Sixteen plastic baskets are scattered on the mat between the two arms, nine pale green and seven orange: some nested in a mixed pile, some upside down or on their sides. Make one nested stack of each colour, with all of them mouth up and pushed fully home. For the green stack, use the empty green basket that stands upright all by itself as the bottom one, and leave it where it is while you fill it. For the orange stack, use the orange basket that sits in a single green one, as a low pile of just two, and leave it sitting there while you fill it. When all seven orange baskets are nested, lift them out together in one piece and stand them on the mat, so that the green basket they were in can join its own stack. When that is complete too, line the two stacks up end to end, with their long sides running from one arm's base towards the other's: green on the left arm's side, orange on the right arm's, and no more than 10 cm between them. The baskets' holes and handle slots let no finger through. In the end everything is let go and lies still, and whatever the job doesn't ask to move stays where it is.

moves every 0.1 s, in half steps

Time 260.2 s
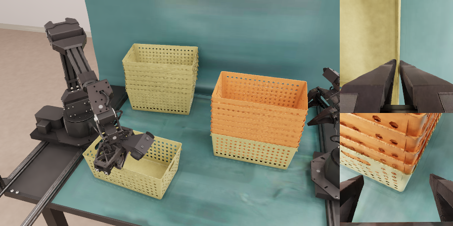C538 R611671463416553486485501599068 L457678415504599510461511409001

L502452499
L503434497
L504444492
L501462491
L503476491
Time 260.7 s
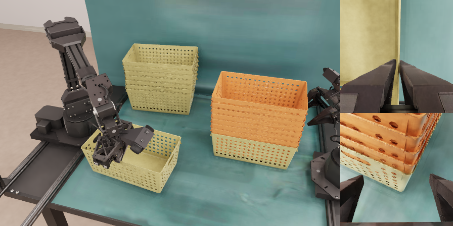C538 R611671463416553486485501599068 L457672416503599512462512408001

L503478491
L503478491495500497500
L503478491
L502484493
L501490496
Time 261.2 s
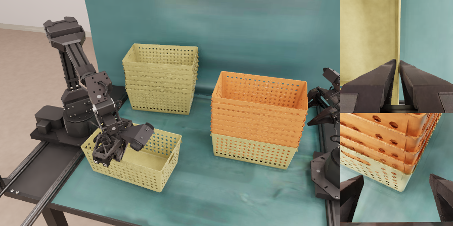C538 R611671463416553486485501599068 L457670415504599511462511408001

L499496496
hold
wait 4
L509476520
L517450541502498499500
L529424564502494499500
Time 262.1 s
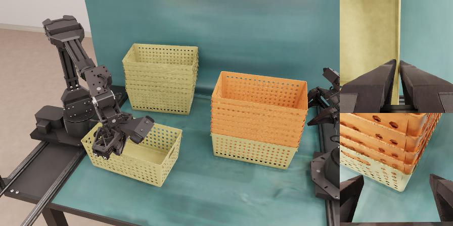C538 R611671463416553486485501599068 L458664418504599510461511408001

L536410579502492499500
L538404585502492499500
L536404587502492499500
L534406588502492499500
L532406588502490499500
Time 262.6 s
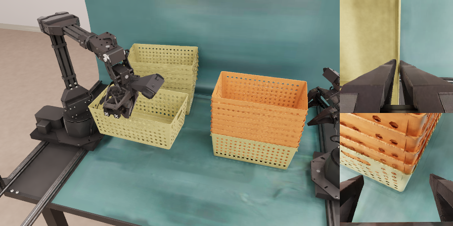C538 R611671463416553486485501599068 L465643437503599511466511407001

L529408590502490499500
L529408591502490499500
L528412594503490501500
L527414596503490501500
L527416596503490501500
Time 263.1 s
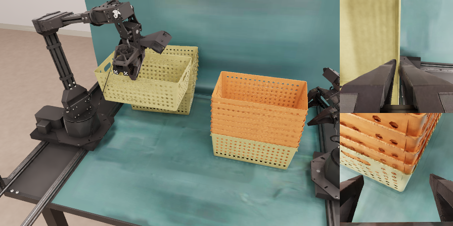C538 R611671463416553486485501599068 L471622456503599511472512405001

L528420600503490501500
L527426605503490501500
L529436610503490501500
L528458600503492501500
L528474588503492503500
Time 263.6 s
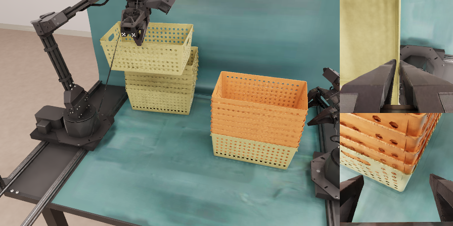C538 R611671463416553486485501599068 L474606479504599512477512403001

L527486579502494506500
L523494553501496504500
L523500558501494504500
L525502565
L528504581499494504500
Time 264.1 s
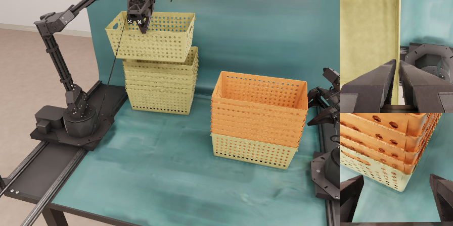C538 R611671463416553486485501599068 L477602493504599512479513403001

L521506560499494504500
L521512560499494504500
L525516565
L527518584
L522516562
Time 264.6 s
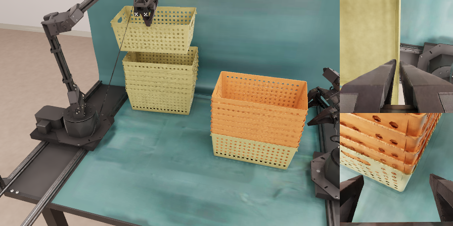C538 R611671463416553486485501599068 L480602507503599513482513403001

L520532557499496503500
L522550556
L519552553
L513562534497496505500
L511572513497498505500
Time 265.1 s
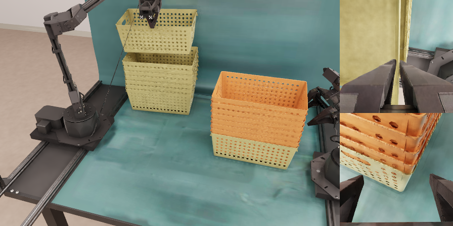C538 R611671463416553486485501599068 L483610516503599513483513402001

L508574504
L503570503
L501572504
L501576504
L501580504
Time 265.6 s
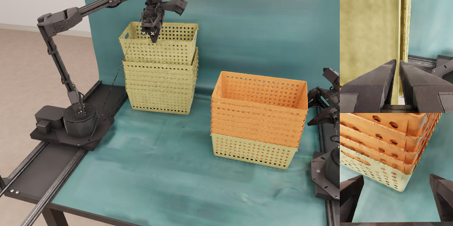C538 R611671463416553486485501599068 L483623516503599513482513403001

L501576504
L501566504
L499548503
L499540503
L499538503
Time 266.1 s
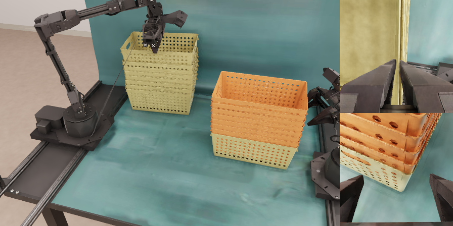C538 R611671463416553486485501599068 L483633516503599512482513403001

L499536503
L499534504
L499530504
L499530503
L499530503
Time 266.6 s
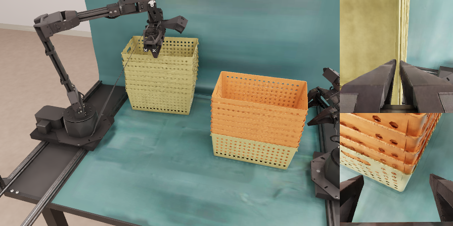C538 R611671463416553486485501599068 L484637516503599512482513403001

L499530503
L497524505
L499520503
L497514503
L497512503
L497512503
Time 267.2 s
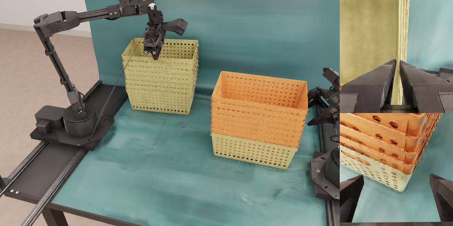C538 R611671463416553486485501599068 L484639516503599512482513403001

L497514503
L499510503
L500508500
L500506500
L501506502
L501504502
L501506502
L500506500
L501504502
L500504500501500502526
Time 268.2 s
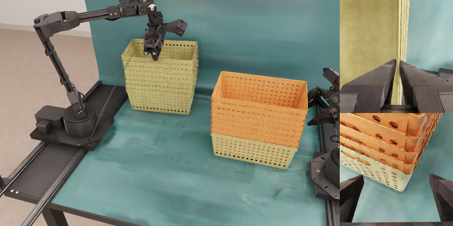C538 R611671463416553486485501599068 L483640517502599512483512402005

L500506500501500502526
L502502499501500502518
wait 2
L499496498
L501496497
L502462499
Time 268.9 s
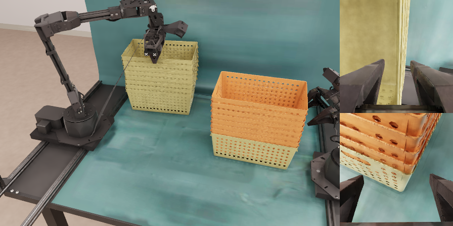C538 R611671463416553486485501599068 L483641517501599512483512402026

L502428499
L513410481498502488507
L522410464498502480507
L536444442496504468512
L540476428494506460508
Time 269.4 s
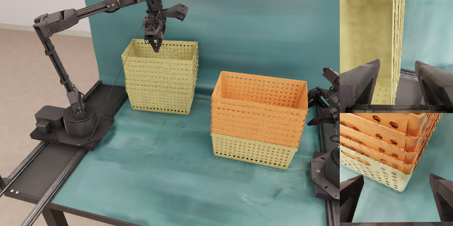C538 R611671463416553486485501599068 L487627511513599511485513402037

L532492443496504468505
L531510446497504470507
L536522440495504466507
L532520448495504470500
L531526446495504470507
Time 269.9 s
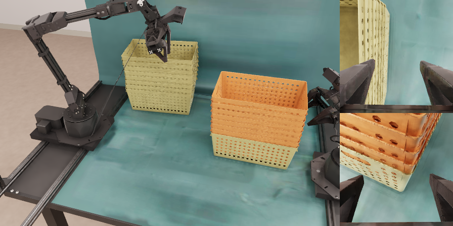C538 R611671463416553486485501599068 L496630499536593507486513402047

L535536447493504466506
L531532452495504470500
L533534454494504468507
L538540454493502464506
L533534460495504470500
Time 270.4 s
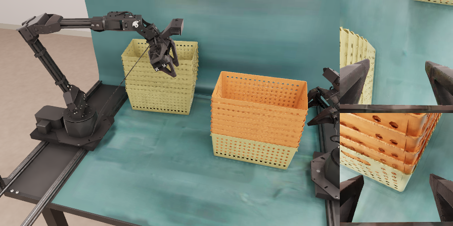C538 R611671463416553486485501599068 L504638489557582503487512402057

L533538460494504468507
L537546459493504466507
L531538465495504470500
L532544462494506468505
L537554463491506465505
